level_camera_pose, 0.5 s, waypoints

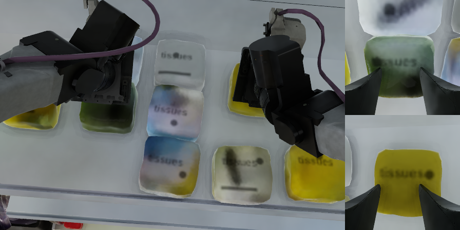R 189 631 339, 5 64 77, 100 3 -9, 55. L -100 633 313, 4 88 48, 100 -1 -7, 55. Camera 705, 4 92 39, 100 -4 0
R547658335505564577600503491055 L475658328504588548600499493055

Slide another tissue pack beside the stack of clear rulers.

R567662326503573568600500496055 L475663334503591542600501491055
